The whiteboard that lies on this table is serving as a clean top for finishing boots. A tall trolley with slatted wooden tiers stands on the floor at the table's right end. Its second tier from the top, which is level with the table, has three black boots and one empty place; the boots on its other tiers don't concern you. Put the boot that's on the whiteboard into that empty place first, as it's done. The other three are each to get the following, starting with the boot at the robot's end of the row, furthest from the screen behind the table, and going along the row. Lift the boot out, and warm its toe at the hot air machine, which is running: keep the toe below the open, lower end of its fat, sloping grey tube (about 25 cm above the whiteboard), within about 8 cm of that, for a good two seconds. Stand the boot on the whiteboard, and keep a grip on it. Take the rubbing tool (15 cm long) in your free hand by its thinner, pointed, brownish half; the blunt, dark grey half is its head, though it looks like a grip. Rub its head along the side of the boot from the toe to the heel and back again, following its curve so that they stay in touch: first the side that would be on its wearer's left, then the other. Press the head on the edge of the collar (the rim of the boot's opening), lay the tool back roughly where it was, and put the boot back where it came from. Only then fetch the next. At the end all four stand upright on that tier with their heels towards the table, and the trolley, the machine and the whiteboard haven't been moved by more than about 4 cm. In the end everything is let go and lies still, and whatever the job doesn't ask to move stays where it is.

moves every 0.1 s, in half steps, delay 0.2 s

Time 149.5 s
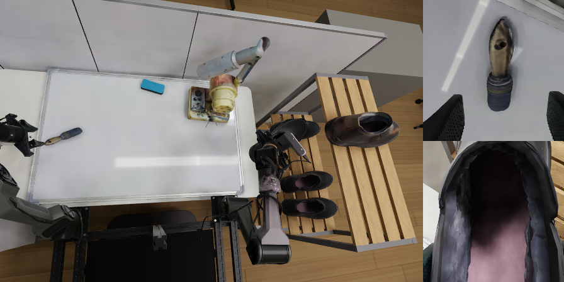C568 R608700314554570546566498425074 L389745316533593518448502585056

R394448497515422493490
R392450497515422493490
R392452499516424495490
R392454499516426497490
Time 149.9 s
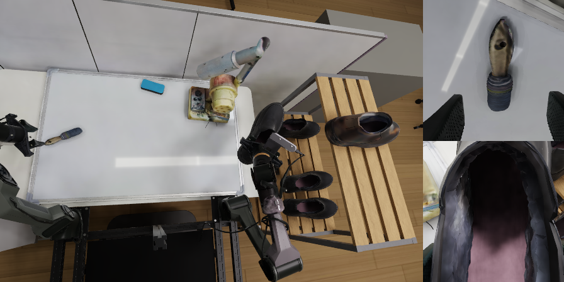C568 R591694312531568567591499459074 L389745316533593518448502585056

R390458500516430497490
R387460504516432499490
R381470508514438501490
R380478514512444501490
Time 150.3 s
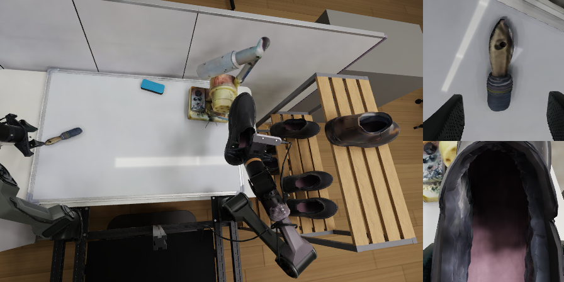C568 R573692311503567574600497498074 L389745316533593518448502585056

R372494523508456505490
R368510537504466502490
R377524551504486504490
R388532566504502504490
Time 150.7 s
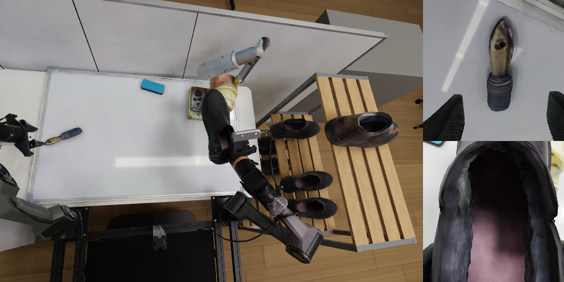C568 R555694312484567572596495526074 L389745316533593518448502585056

R407528580509516507490
R422522588513522509490
R440504583519522514490
R451494576521520514490
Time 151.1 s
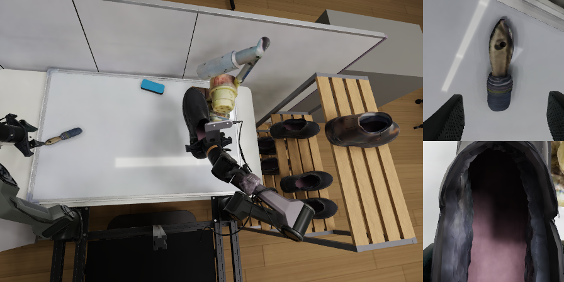C568 R539706321488572569597493524074 L389745316533593518448502585056

R467484555517514512490
R478476540515510509490
R488470525513504507490
R494468518511502507490
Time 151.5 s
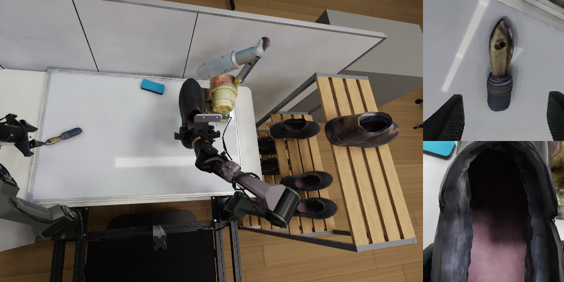C568 R532711331494568573599495512074 L389745316533593518448502585056

R495468514510500505490
R495468512510498505490
R497468512510498503490
R497468512510498503490
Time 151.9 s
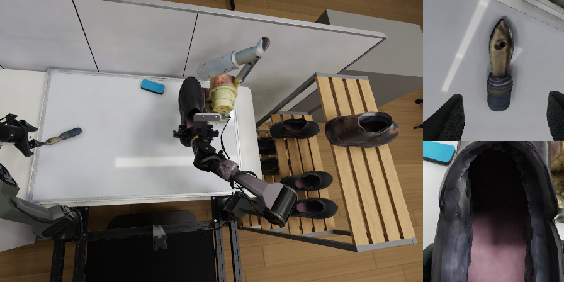C568 R531711332495567574599496510074 L389745316533593518448502585056

R497472510508498503490
R499480506506500503490
R502488502
R502492500
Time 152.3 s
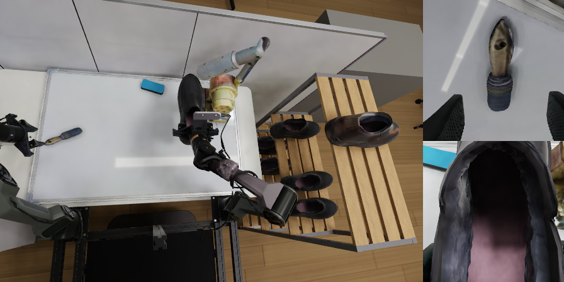C568 R531709333494565576599497511074 L389745316533593518448502585056

R502496500
hold
hold
hold
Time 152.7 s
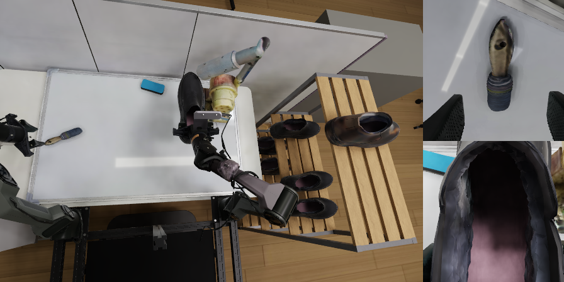C568 R531707333493563577599497511074 L389745316533593518448502585056

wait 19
R496502498498496500490
R492502495496494500490
R477510484492482497490
R462516475486470497490
R437526458480450494490
R416532448476434494490
R401534441480422494490
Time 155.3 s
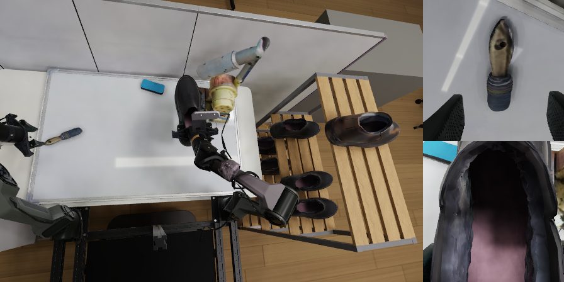C568 R528709331488568573598495520074 L389745316533593518448502585056

R391536440484416497490
R385542442490416499490
R381546443494416501490
R378546447497420506490
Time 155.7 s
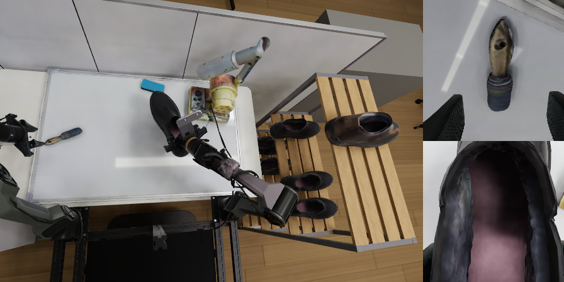C568 R516715321467577554581494558074 L389745316533593518448502585056

R376542449501422510490
R376540451503430514490
R378538453505436516490
R387536458506448519490
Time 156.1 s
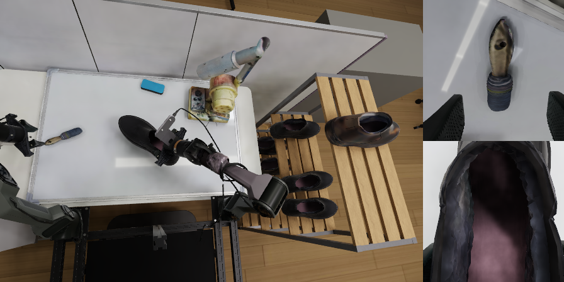C568 R503724313452582533551496586074 L389745316533593518448502585056

R397532463506456519490
R416532475505470516490 L502506502
R433534484503480512490 L504512504500502500500
R456540494501492506490 L509530509500504500500
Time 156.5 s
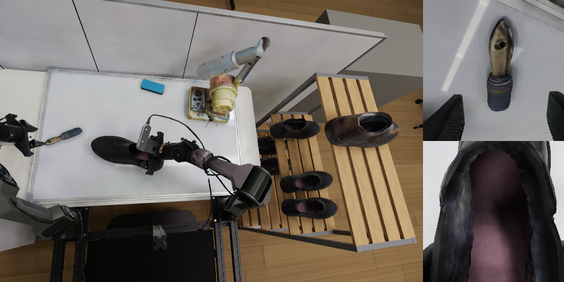C568 R485732303439578510514498599074 L389745316533593518448502585056

R472544502500500502490 L515548513500506498500
R482542504500506500490 L523566516500506498500
R486540505500508500490 L530574519500506498500
R490534505498508502490 L530572519
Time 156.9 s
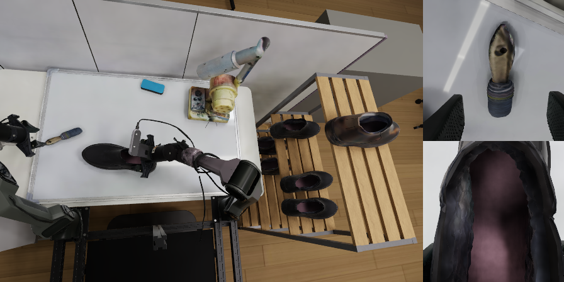C568 R480739301437578505504497600074 L389749317533593517449502586056

R494532503498508502490 L527566516
R496530502498506502490 L523554514
R500530502498508502490 L521544512
R502528500496508500490 L515532509
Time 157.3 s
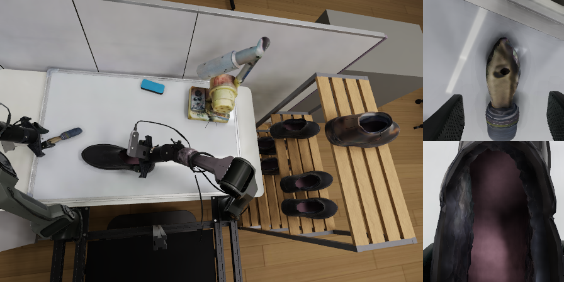C568 R478744302437578506504496600074 L393760319534593517451502587056

R504524498496508500490 L512522505
R506522499494508497490 L510514503
R508522497494508497490 L510512501
R508522497494508497490 L510510501
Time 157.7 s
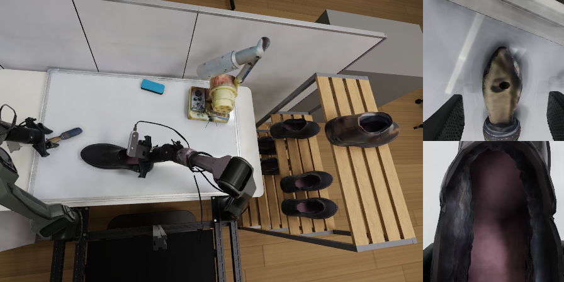C568 R477745302436576507504495600074 L394763321533593517451501587056

R508520497494508497490 L510510499
R508520497494508497490 L510508499
R508520499496506498490 L508508499
R508518499496504496490 L504504500
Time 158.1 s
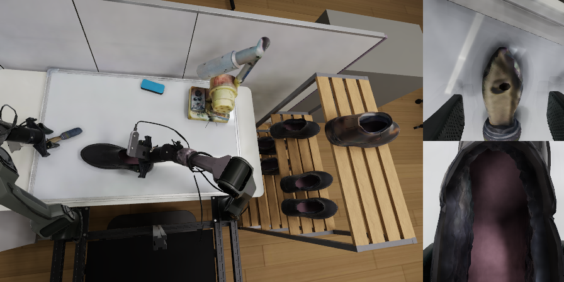C568 R477745302436576507505496600074 L394764321534593517451501587056

R506516499
R506516499
R506514499
R504512500
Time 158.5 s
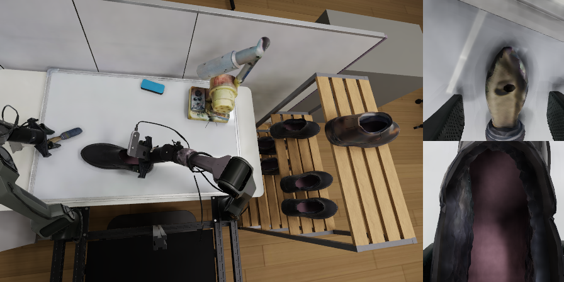C568 R477745302436576507507497600074 L395765321534593517451502587056

R504512500
R504510500
R502508500
R502508498
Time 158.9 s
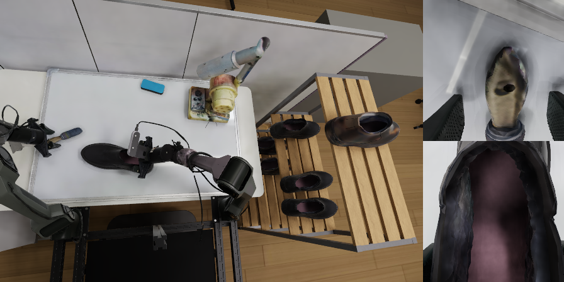C568 R477746302436577507508497600074 L395765321534593517451502587056

R502508500 L500500500500500500460
R502508500 L500500500500500500460
R502508500 L500500500500500500460
R502508500 L500500500500500500476
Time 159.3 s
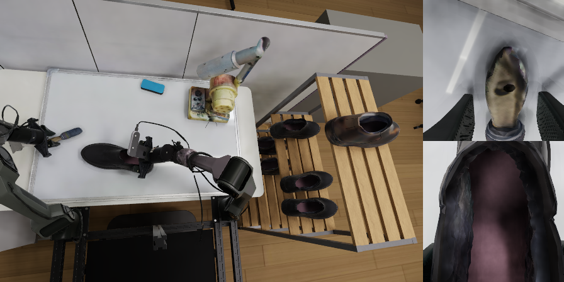C568 R477746302436577507508497600074 L395765321534593517451502587034

R502508500 L500500500500500500476
R502508500 L500500500500500500476
R502508500
R502508500
R502508498
R502508500 L500498500
R502508500 L500488500
R502508500 L500478500500502500490
R502508498 L493464489499512506490
R502508500 L486450481499522512490
